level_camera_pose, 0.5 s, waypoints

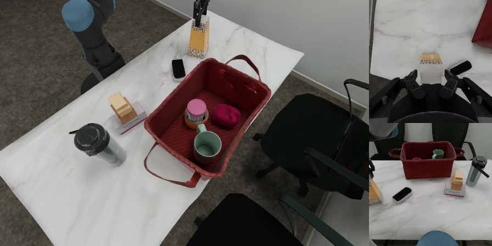R 67 434 720, 0 100 0, -36 0 -93, 77. Camera 603, -1 89 45, 100 1 0
R517609430500600500464500407077

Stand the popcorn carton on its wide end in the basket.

R517613430500600500464500407077
